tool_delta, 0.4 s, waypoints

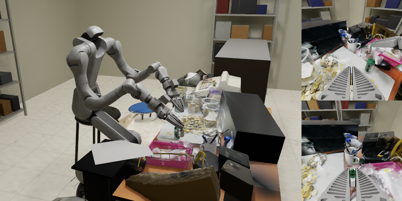R 183 717 1517, 77 56 -30, -37 1 -93, 16. L 208 698 1723, 40 58 -71, -87 0 -49, 4. Camera 840, 0 34 94, 100 0 0

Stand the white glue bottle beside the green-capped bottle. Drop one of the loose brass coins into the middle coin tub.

R500500500500500500484 L447590568473478523523
